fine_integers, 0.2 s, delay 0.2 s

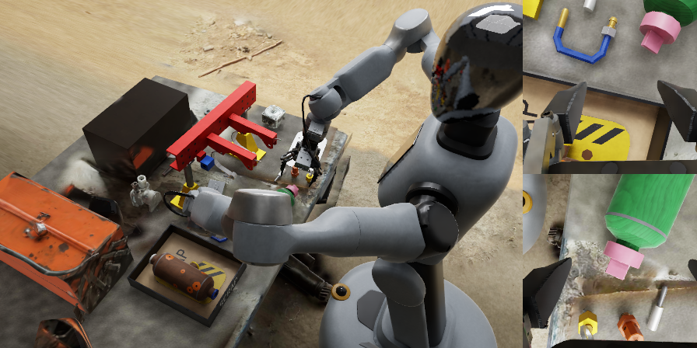R 394 -87 96, 11 32 -94, 96 21 18, 97. L 475 213 105, 8 -35 -93, -96 -28 3, 65. Camera 40 778 1189, 32 -58 -75, -87 -49 1
39381,-8670,9640,-18430,-23437,-4924,9688,47457,21252,10499,23061,-17172,4022,6463

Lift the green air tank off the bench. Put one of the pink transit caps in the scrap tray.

40220,-5047,9588,-21556,-18274,-5988,9803,45114,16413,9321,17553,-21042,4397,6370
